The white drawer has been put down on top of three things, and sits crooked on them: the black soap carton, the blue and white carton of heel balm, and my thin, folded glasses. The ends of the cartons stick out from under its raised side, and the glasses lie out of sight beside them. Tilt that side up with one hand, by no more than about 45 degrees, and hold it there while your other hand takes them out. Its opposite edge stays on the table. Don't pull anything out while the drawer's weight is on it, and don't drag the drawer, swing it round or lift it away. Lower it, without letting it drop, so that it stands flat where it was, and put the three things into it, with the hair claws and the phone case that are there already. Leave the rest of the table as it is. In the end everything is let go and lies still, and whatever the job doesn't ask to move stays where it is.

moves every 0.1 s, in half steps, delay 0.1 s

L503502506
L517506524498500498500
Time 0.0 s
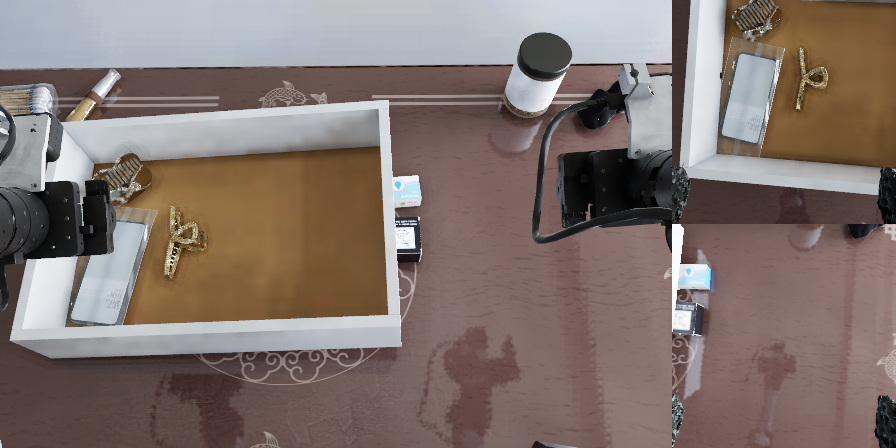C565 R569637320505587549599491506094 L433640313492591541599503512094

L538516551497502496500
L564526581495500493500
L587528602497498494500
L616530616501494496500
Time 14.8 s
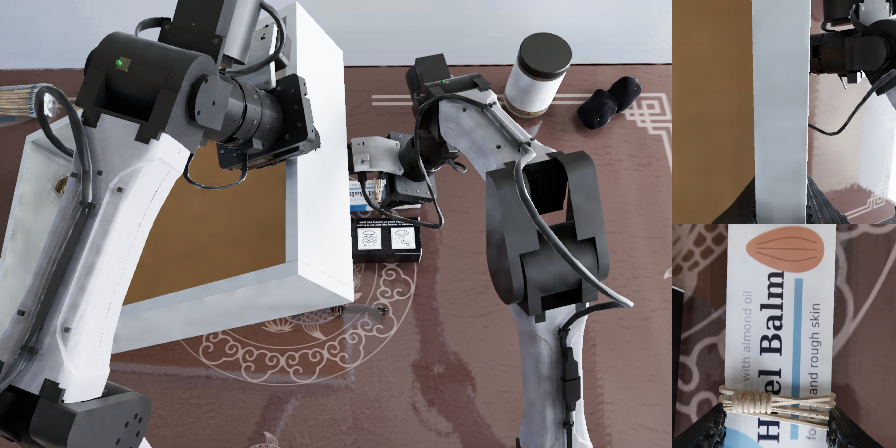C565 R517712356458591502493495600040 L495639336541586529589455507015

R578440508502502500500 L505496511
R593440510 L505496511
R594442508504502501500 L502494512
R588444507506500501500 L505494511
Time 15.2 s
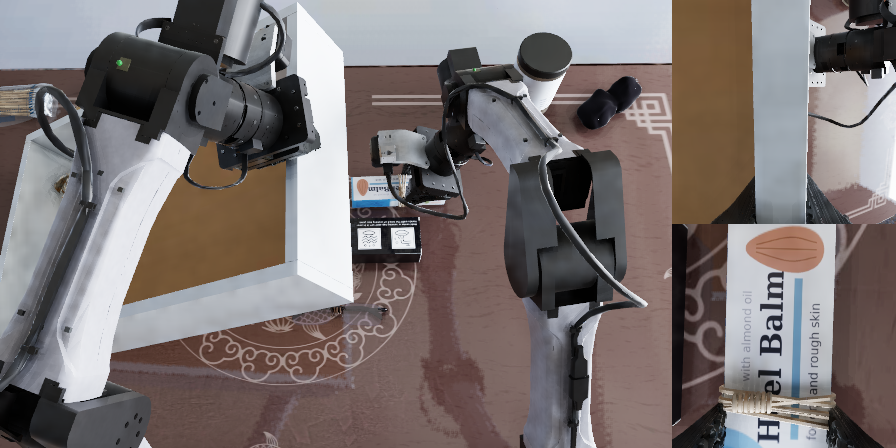C565 R531710358458591501498498600040 L495639336541586529589455506015

R582450507506498501500 L505494511
R578456506508498501500 L505494511
R556460503506496501500 L502494512
R548472502506496501500 L502494512
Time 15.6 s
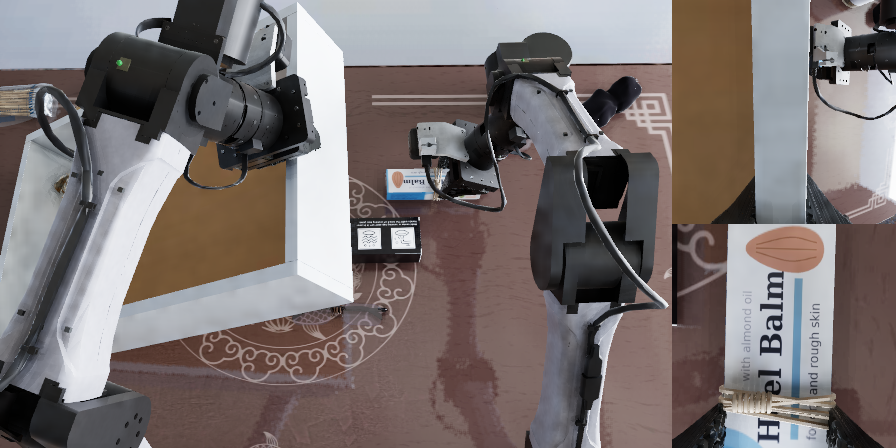C565 R543709360458591504500496600040 L495639336541586529589455506015

R540478501504496501500 L505494511
R536484501 L505494511
R534490500 L505494511
R533496498 L502494512
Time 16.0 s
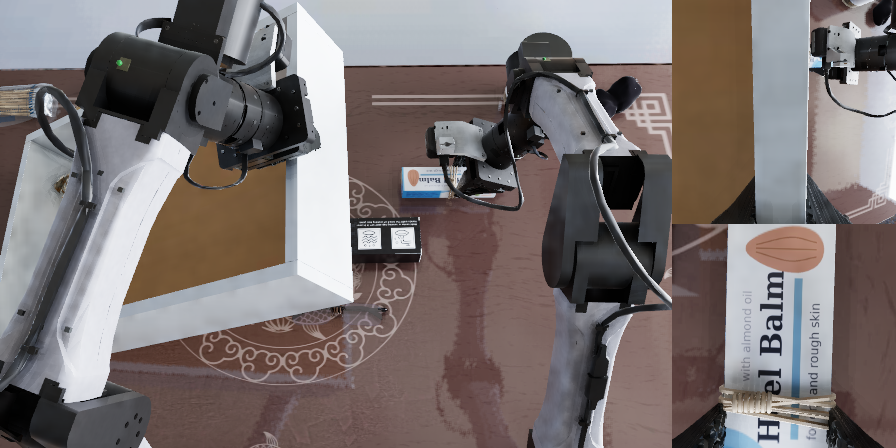C565 R546709360458591505500495600040 L495639336541586529589455506015

R527500497 L505494511
R523502497 L505494511
R519508496 L505494511
R515514496 L502494512
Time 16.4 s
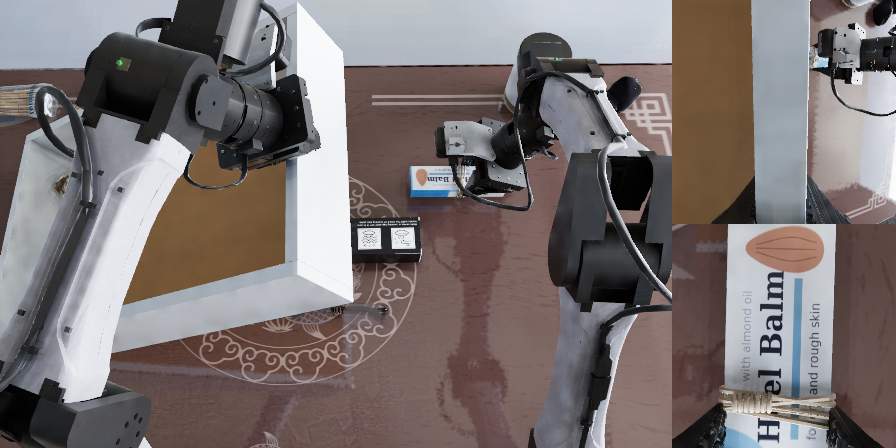C565 R549709360458591505500494600040 L495639336541586529589455506015

R512516498 L503494510
R512514498 L505494511
R512514498 L505494511
R512510500 L505494511
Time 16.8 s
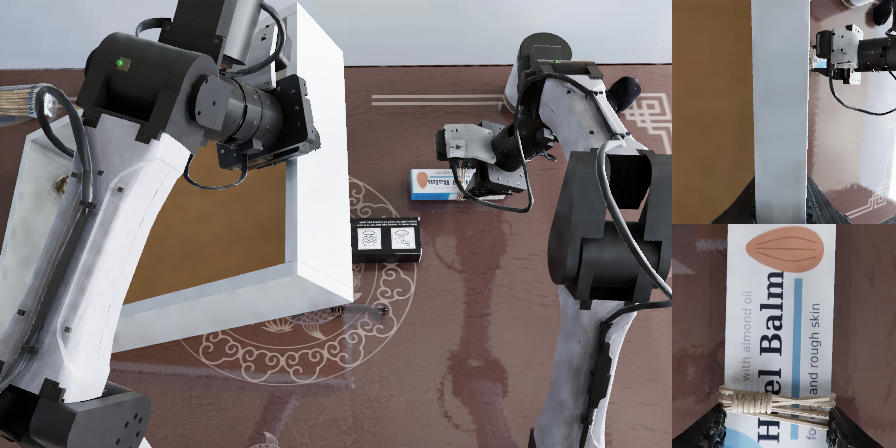C565 R549711360458591504499495600040 L495639336541586529589455506015

R512510500 L502494512
R512508498 L505494511
R512508498 L503494510
R512506498 L505494511
R512508498 L503494510
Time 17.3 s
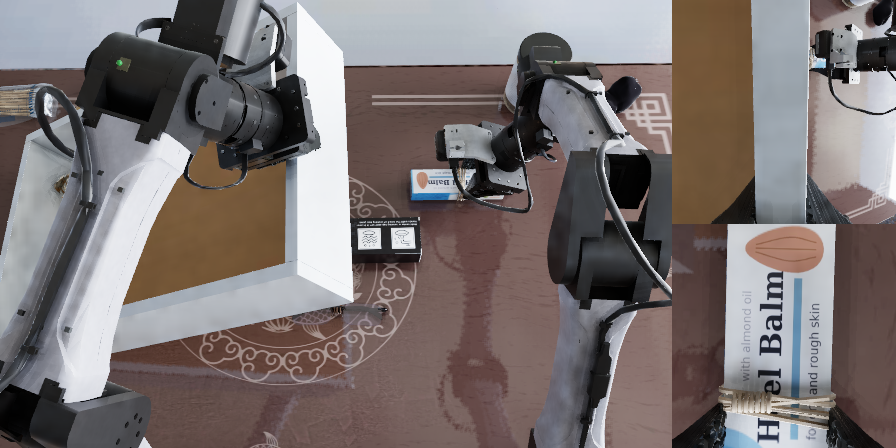C565 R549711360458591505499494600040 L495639336541586529589455506015

R510506497 L505494511
R506506497 L503494510
L505494511
L505494511
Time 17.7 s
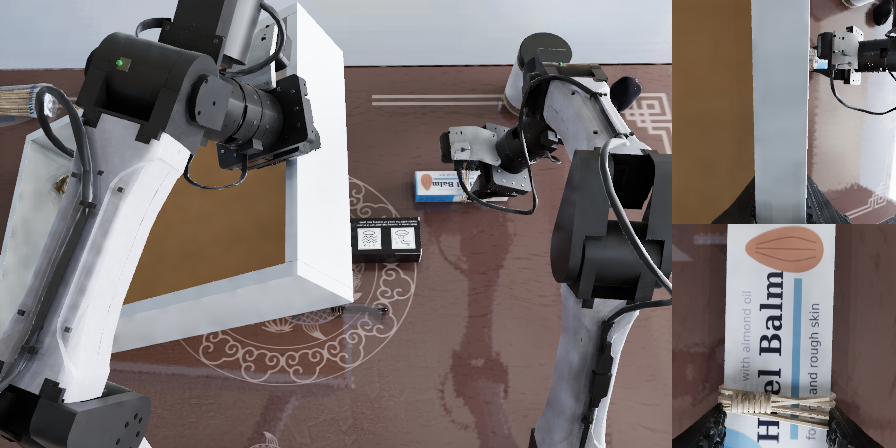C565 R550712360458590504499495600040 L495639336541586529589455506015

L505494511
L503494510
L502494512
R500498500500500500540 L503494510
R498498500500500500540 L505492511
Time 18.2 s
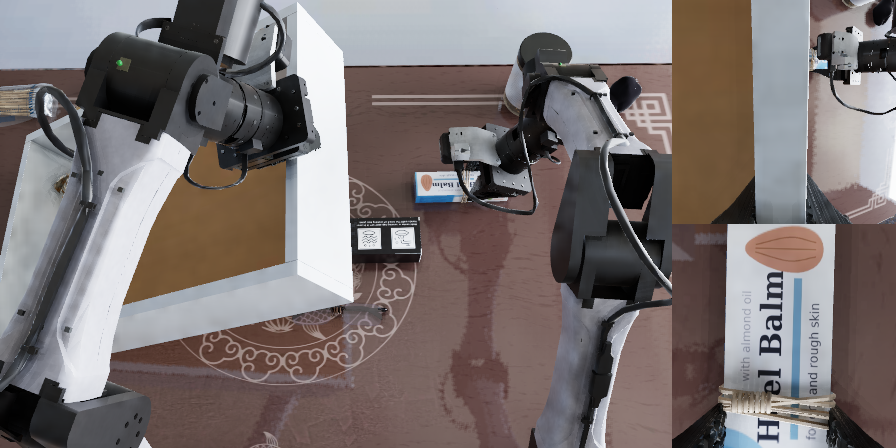C565 R550712360458590504498495600057 L495639336541586529589455506015

R498498500500500500522 L505494511
R500498500 L503492510
L503494510
L505494511
R500484500 L505494511
R498468500 L503494510
R498444500 L503492510
R498420500 L505494511
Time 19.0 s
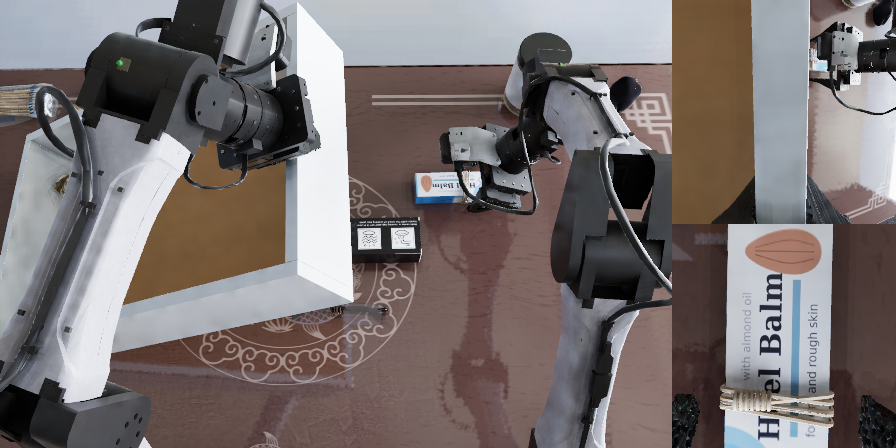C565 R550711360458590504498495600079 L495639336541586529589455506015

R480412483 L505494511
R463412461 L503494510
R447418441 L503492510
R434420431 L503492510
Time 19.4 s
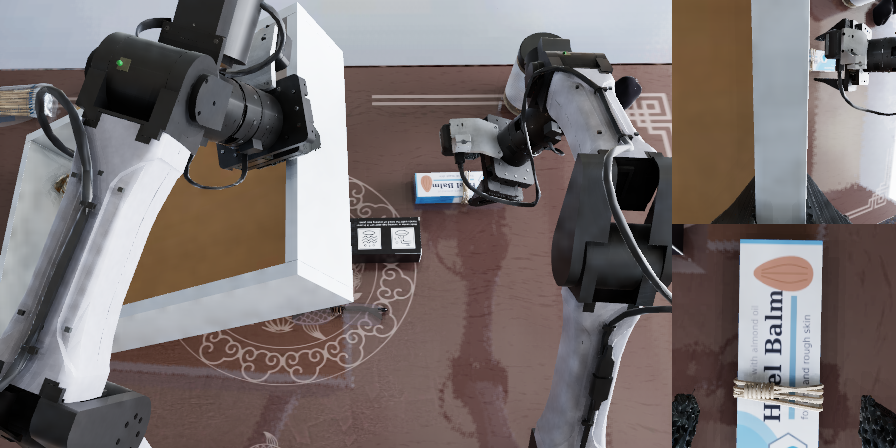C565 R546703356458591503497495600079 L495639336541586529589455506015

R430430434502502500506 L505492511
R433440441504504501506 L505494511
R438448452506506501507 L505494511
R444450464508506501505 L503492510
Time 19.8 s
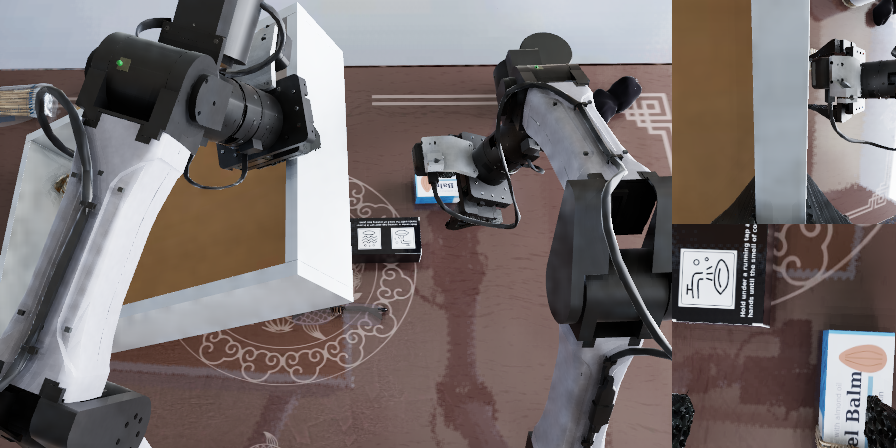C565 R537699345458591499496499600086 L495639336541586529589455506015

R454454478510506501500 L503492510
R462456483512506502505 L503494510
R468460486512508502500 L505494511
R471460488510506501500 L505492511
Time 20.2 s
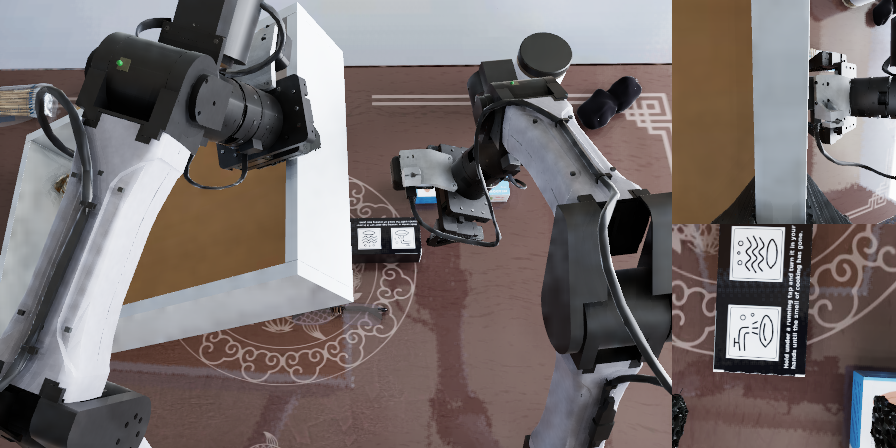C565 R531697340458591499496499600092 L495639336541586529589455506015

R475460493512506502500 L503492510
R478462495512504502500 L503494510
R482466496510504501500 L505494511
R482464498510504501500 L505494511
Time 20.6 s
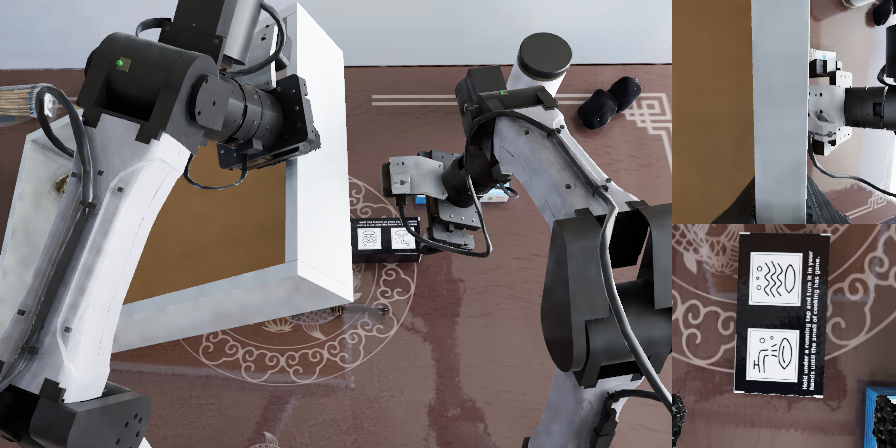C565 R528696337458591500497499600092 L495639336541586529589455506015

R482466498510504501500 L505492511
R481464493510504501500 L503492510
R484464498512504502500 L503492510
R490466503512504502500 L503492510
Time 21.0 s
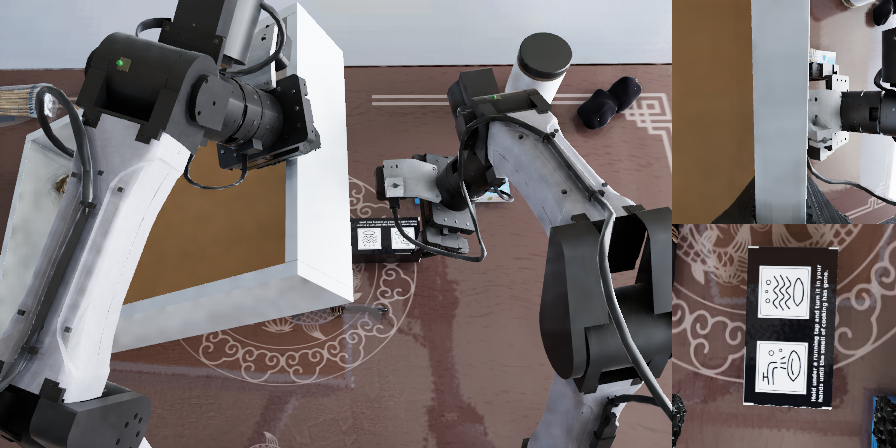C565 R526695336458591499497499600092 L495639336541586529589455506015

R493468505512502502500 L505494511
R495470507510502501500 L505494511
R495470505510502501500 L505492511
R495470505510502501500 L503492510
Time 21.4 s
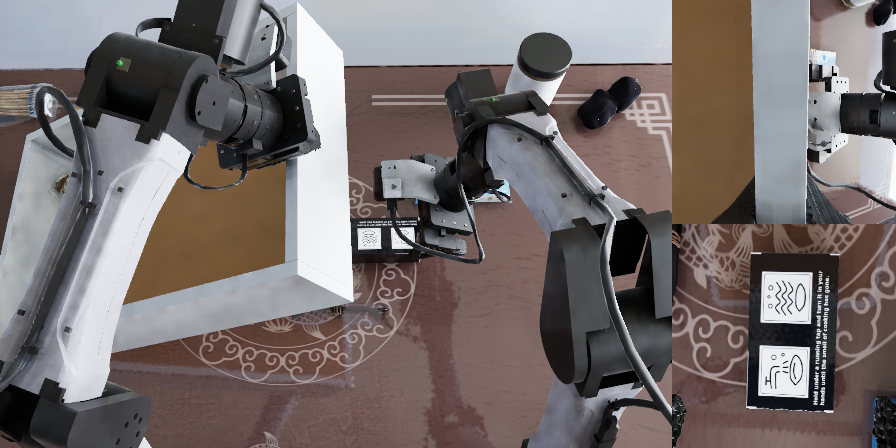C565 R526694336458591501498498600092 L495639336541586529589455506015

R495472505510502501500 L503492510
R496480503508502501500 L503492510
R498494502 L505492511
L505494511
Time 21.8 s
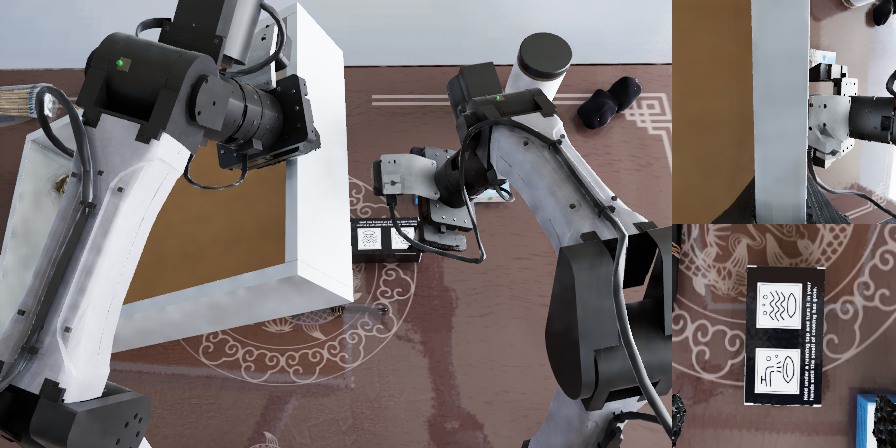C565 R525691337457590505499494600092 L495639336541586529589455506015

R502506500 L503492510
L503492510
L503492510
L505494511
L505494511
L505494511
L503494510
R488528500 L503492510
R474552501 L503492510
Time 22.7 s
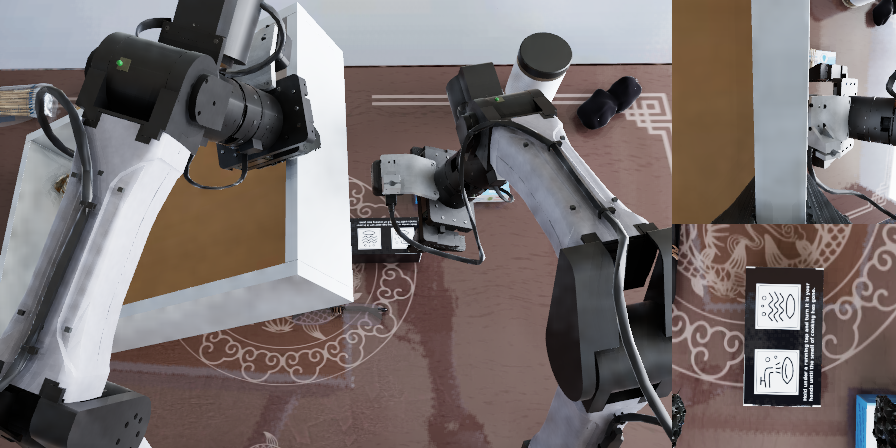C565 R525691337457590506499493600092 L495639336541586529589455506015

R467568502 L505492511
R467574506 L505494511
R474574513 L505492511
R480570514 L503492510
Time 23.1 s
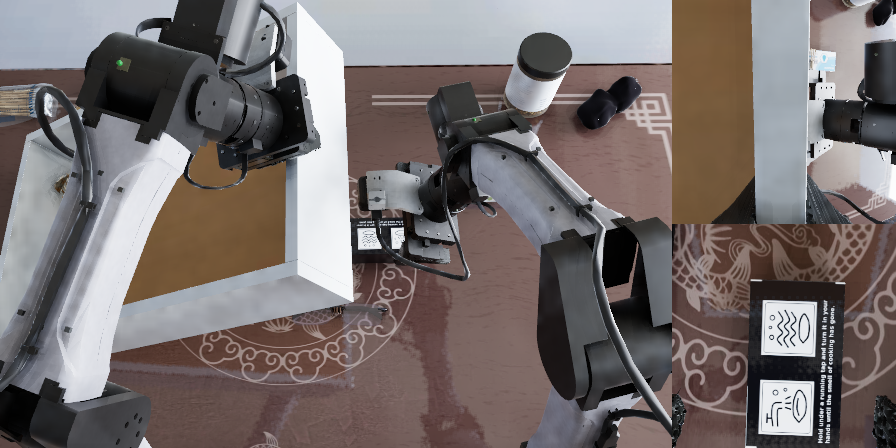C565 R520700335457590504498494600092 L495639336541586529589455506015

R484560514 L503492510
R489554511 L503492510
R491548509 L505492511
R493544505 L505492511
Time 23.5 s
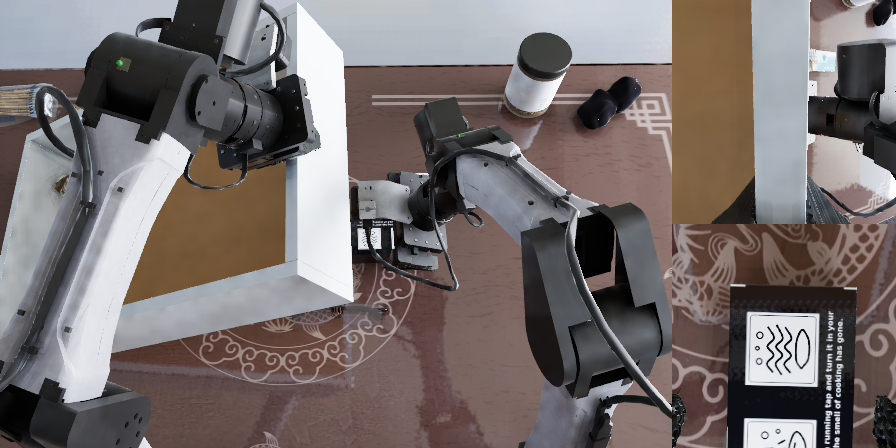C565 R518707336457590505499493600092 L495639336541586529589455506015

R495536505 L503492510
R497530504 L503492510
R500526502 L503494510
R500524498 L505494509
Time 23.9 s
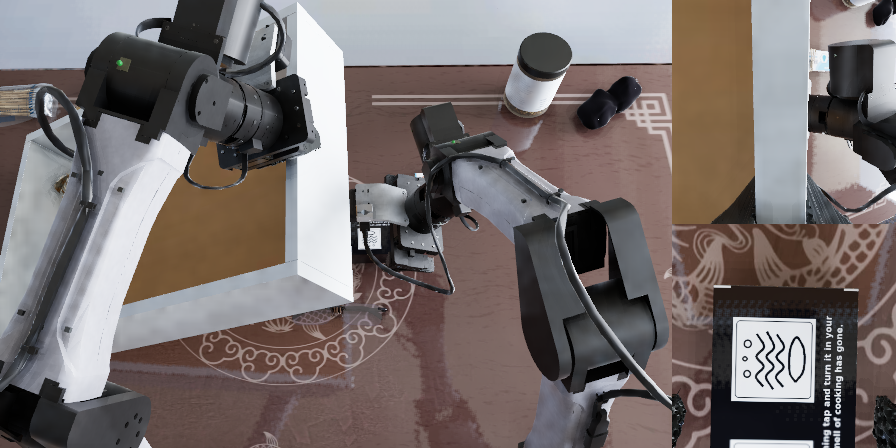C565 R517709337457590507499492600092 L495639336541586529589455506015

R502524498494500497500 L505492511
R503524496494500497500 L503494510
R502522498494500497495 L503494510
R500516498496500497495 L503494508
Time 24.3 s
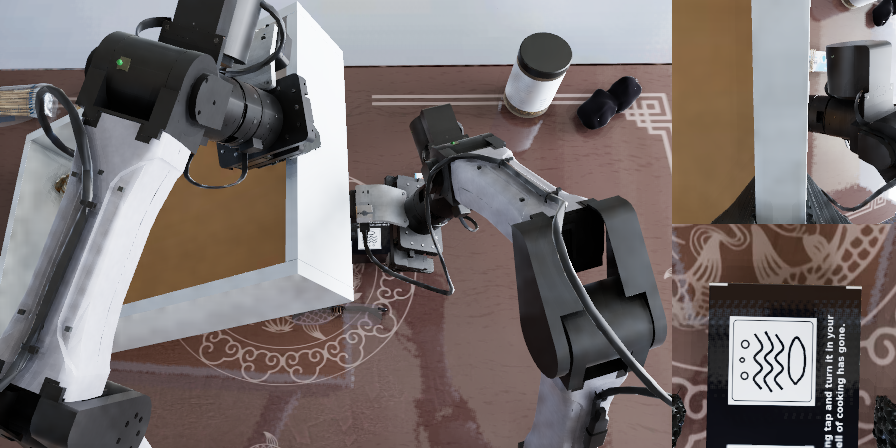C565 R517711336457590505499494600091 L495639336541586530589455507015

R500508500498500498492 L505494509
R500500502500500500492 L503494508
R500500502500500500492 L503494508
R500500502500500500492 L503494508
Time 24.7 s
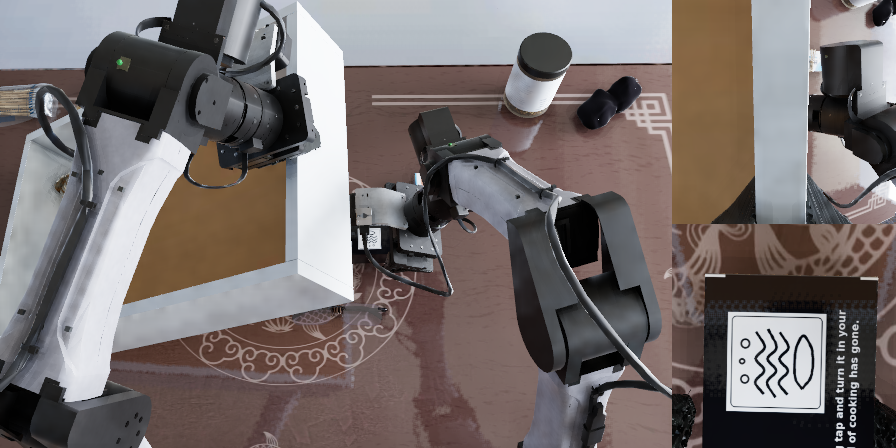C565 R518712336458591504499495600080 L495639336541586530589455507015

R500498502500500500492 L503494508
R499498504500500500492 L503494508
R499498504502500500492 L503494508
R499496504502500500492 L503494508
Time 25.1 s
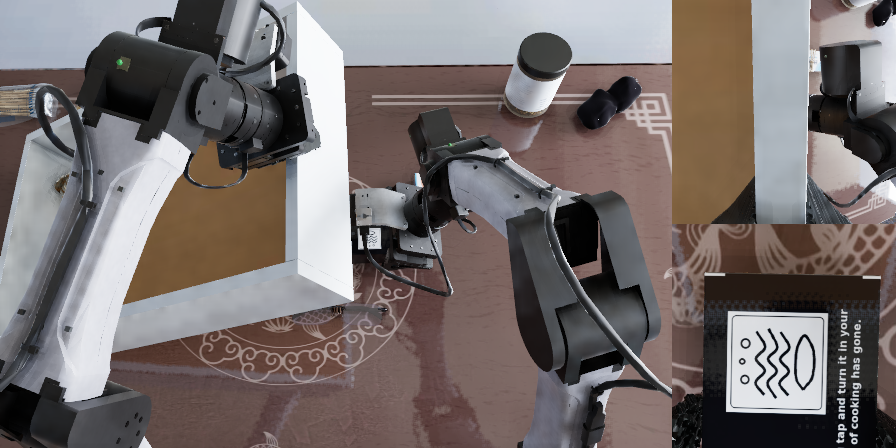C565 R518712336458591504499495600068 L495639336541586530589455507015

R499496504502500500492 L503494508
R498496502502500500492 L503494508
R498496502500500500492 L503494508
R500496502500500500492 L503494508
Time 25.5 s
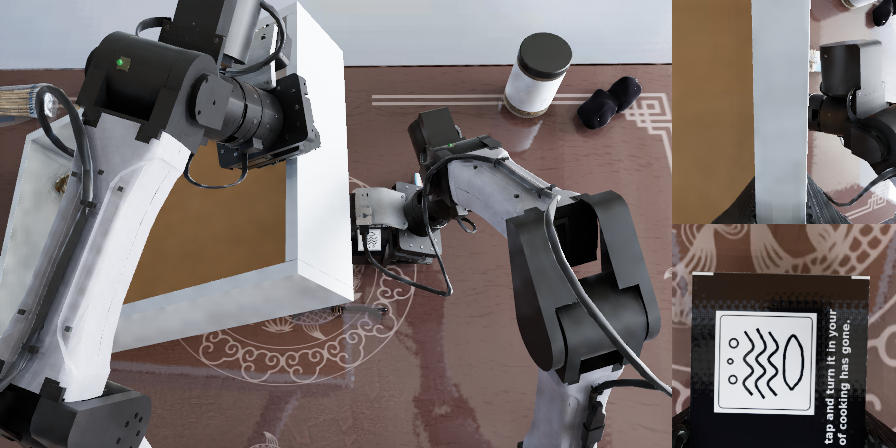C565 R518712336458591505499494600058 L495639336541586530589455507015

R500496500500500500492 L503494508
R498496500500500500495 L503494508
R500496500500500500495 L503494508
R504478501500500500506 L503494508
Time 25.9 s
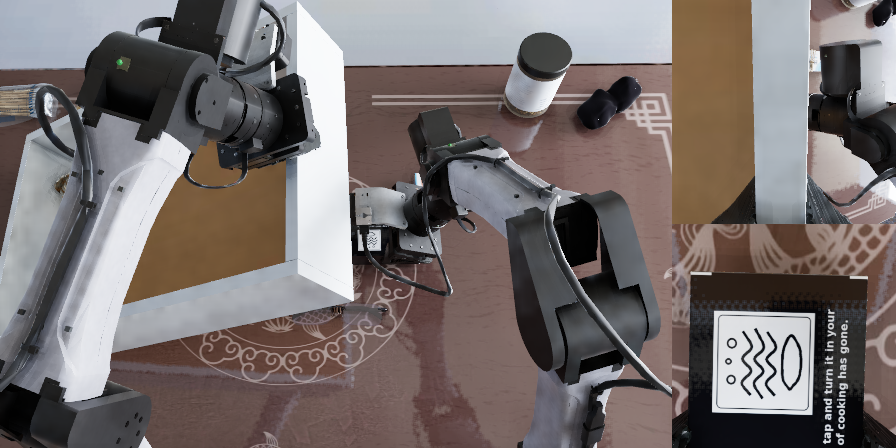C565 R518712336458591505499494600057 L495639336541586530589455507015

R508460499 L503494508
R533450492 L503494508
R560446486 L503494508
R581446478 L503494508
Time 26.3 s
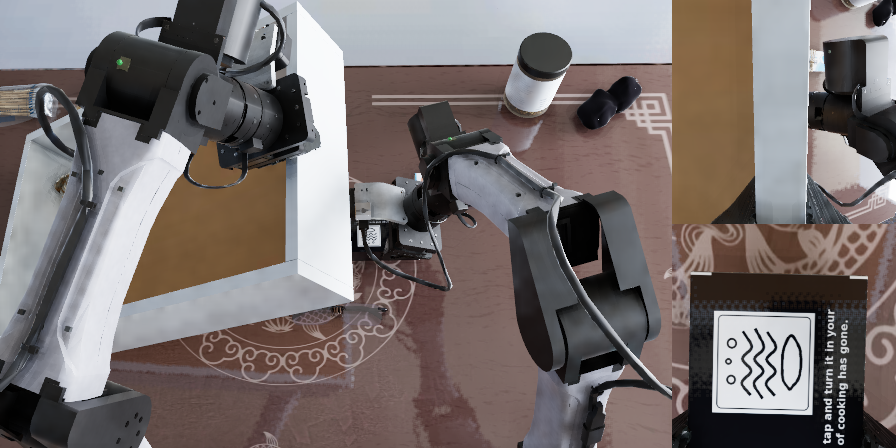C565 R520709337459591504499495600057 L495639336541586530589455507015

R593448480 L503494508
R588462473502494502500 L503494508
R581478466500492502500 L503494508
R555486463498490502500 L503494508
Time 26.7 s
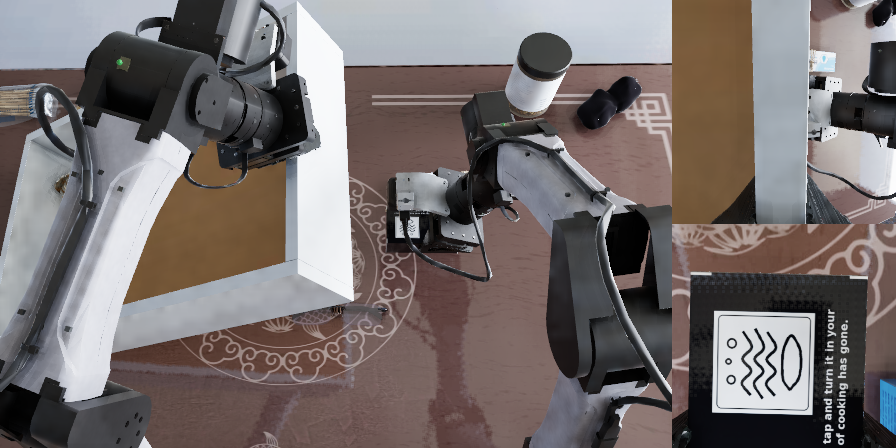C565 R536705338459591508502493600057 L495639336541586530589455507015

R546498460496490503500 L503494510
R539504461496492503500 L503494508
R533506462496494503500 L503494508
R531510466496496503500 L503494508
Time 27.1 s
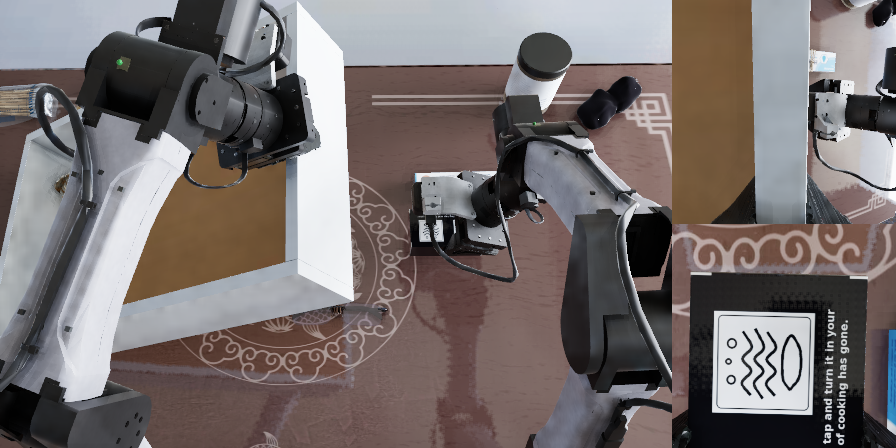C565 R541706337459591507501493600057 L495639336541586530589455507015

R522510469497494504500 L503494510
R518512470497494504500 L503494508
R516512474497496504500 L505494509
R511512479 L505494509
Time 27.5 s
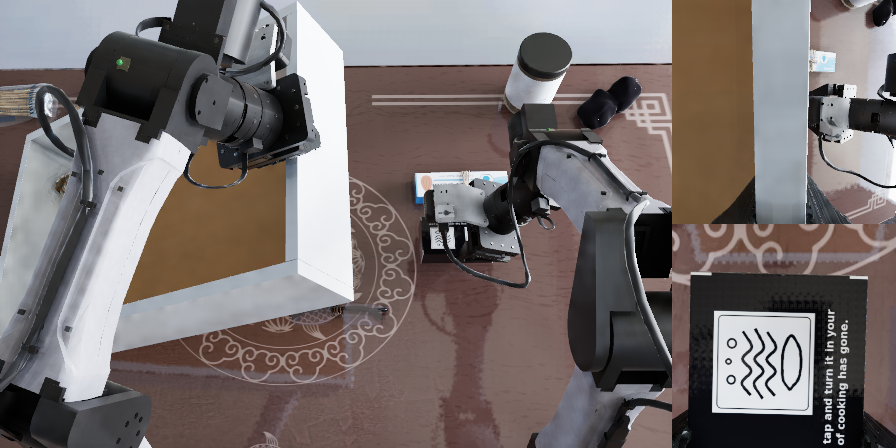C565 R544708335459591505499494600057 L495639336541586530589455507015

R508516483 L503494510
R506520485 L503494510
R506518485 L503494510
R506520485 L505494509
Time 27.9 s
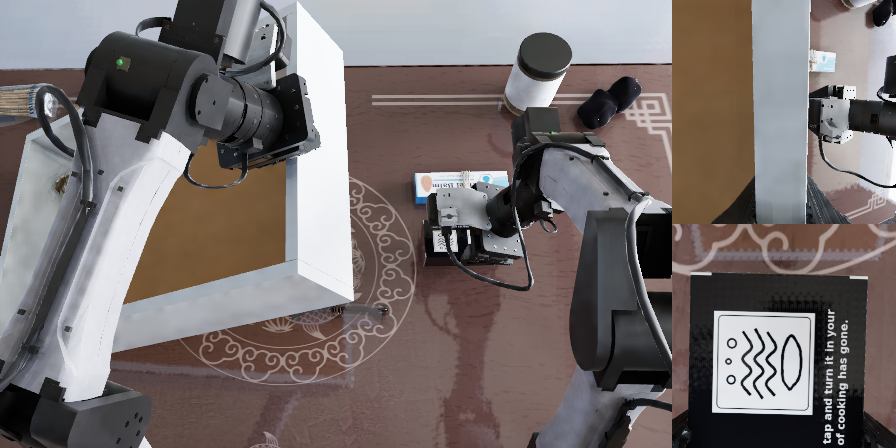C565 R545709334459591506499493600057 L495639336541586530589455507015

R504520484 L503494508
R504518484 L503494510
R504518484 L503494510
R504516482 L505494509
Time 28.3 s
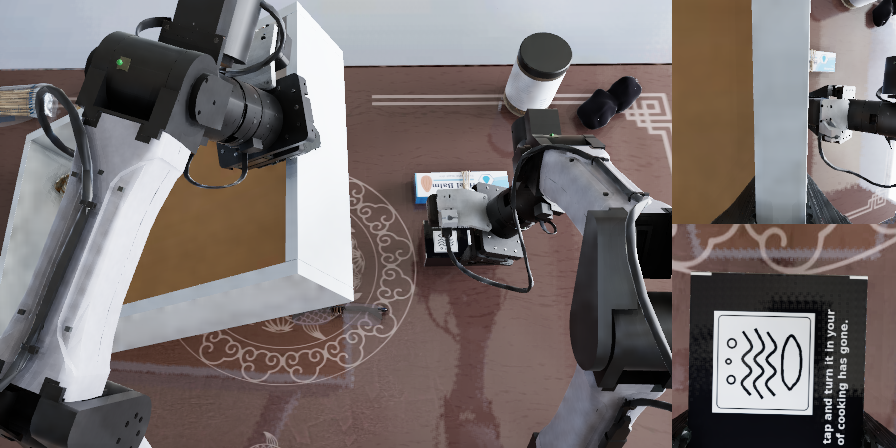C565 R545709335459591506499493600057 L495639337541586530589455507015

R504516482 L505494509
R504516482 L503494510
R502512486 L503494510
R499506492 L503494508
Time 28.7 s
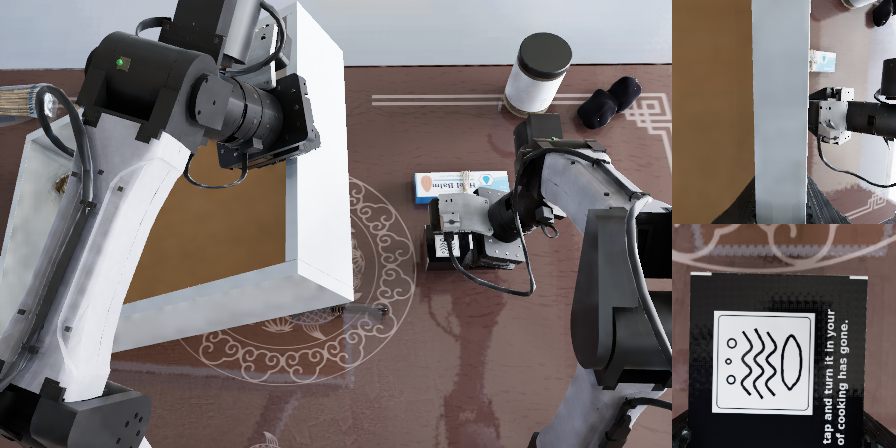C565 R546711333459591505499494600057 L495639337541586530589455507015

R494500497 L503494508
R494498499 L503494510
R496498499 L503494510
L503494508
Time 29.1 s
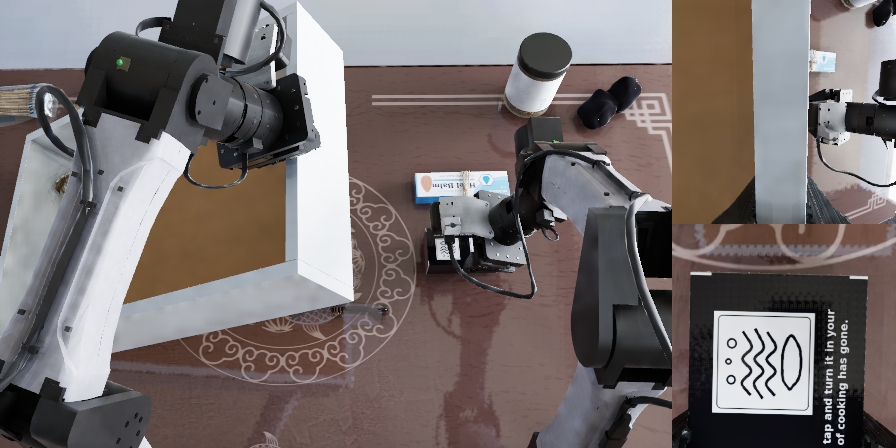C565 R545711333458591505498494600057 L495639337541586530589455507015

L503494508
L503494508
L503494508
L503494508
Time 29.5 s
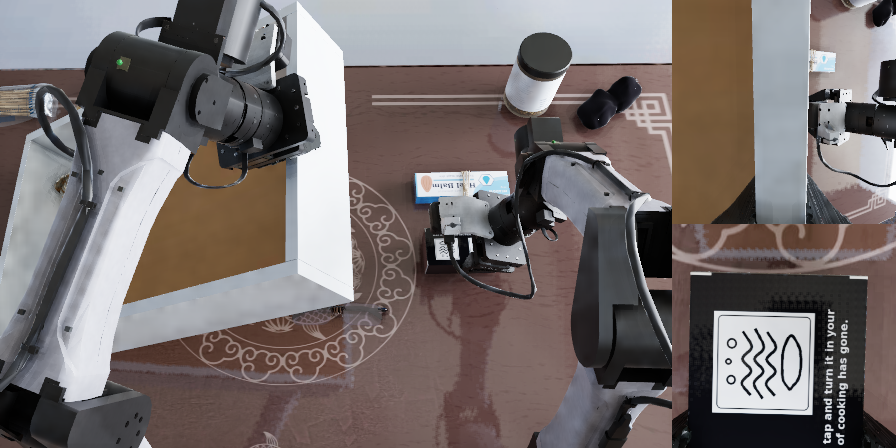C565 R545711332458590504498494600057 L495639337541586530589455507015

R500500500500500500537 L503494508
R500498500500500500537 L503494508
R500500500500500500521 L503494508
L503494508
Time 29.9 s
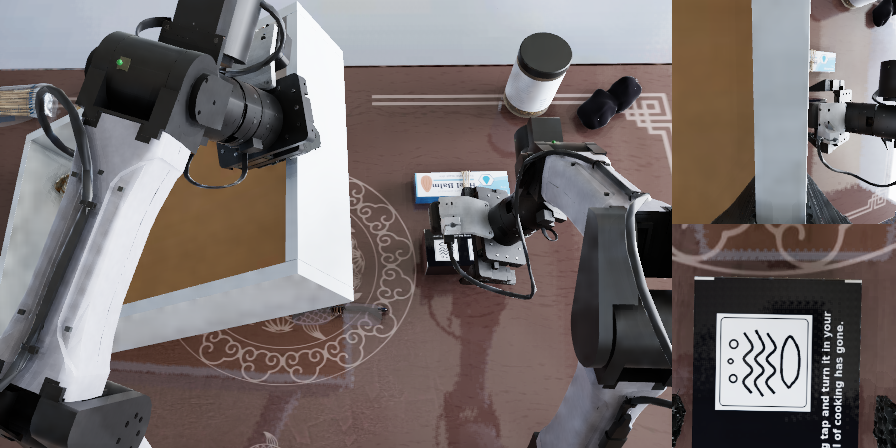C565 R545711332457590504498494600093 L495639337541586530589455507015

L503494510
L505494509
R502486500 L505494509
R502470500 L503494508
R500448500 L503494510
R500426500 L503494510
R481414487 L503494508
R463410473504500503500 L503494510
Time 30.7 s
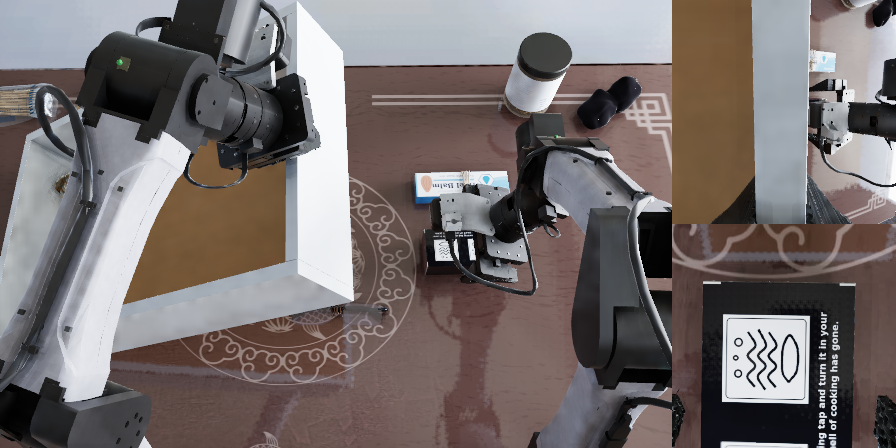C565 R545707333457590504498495600093 L495639337541586530589455507015

R445424455 L503494508
R431442443497502506500 L503494508
R426466432491504509495 L505494509
R430474434491506511495 L503494508
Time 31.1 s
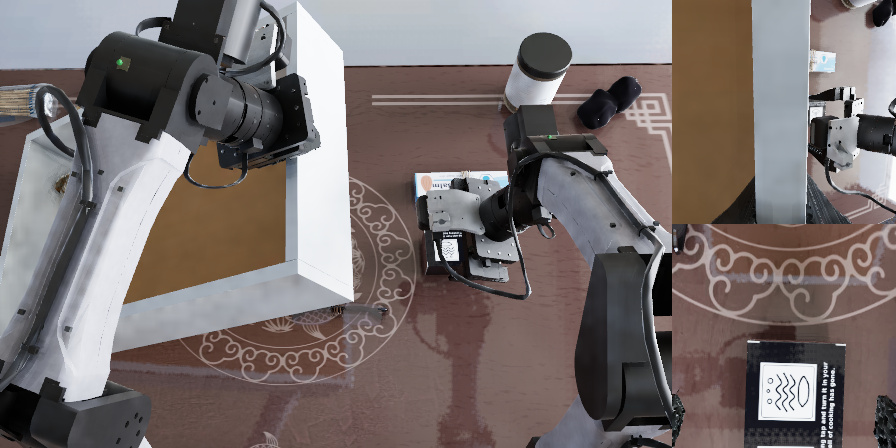C565 R536699327455589506496492600092 L495639337541586530589455507015

R429476442494508511492 L503494510
R428474452500508512492 L503494510
R426476462506508515492 L503494508
R433478471506508515492 L505494509
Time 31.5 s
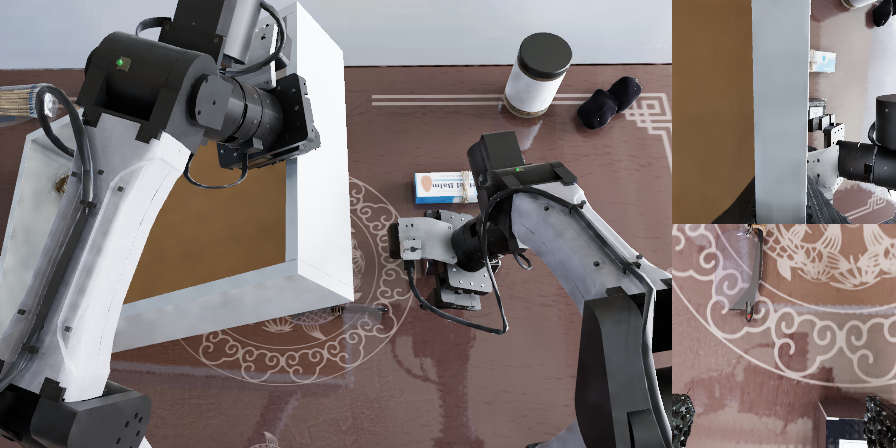C565 R525698315451587501497497600080 L495639337541586530589455507015

R446480483506508513492 L503494508
R453478492508508513492 L503494510
R458480495509508511492 L503494510
R462480495509506511493 L503494508
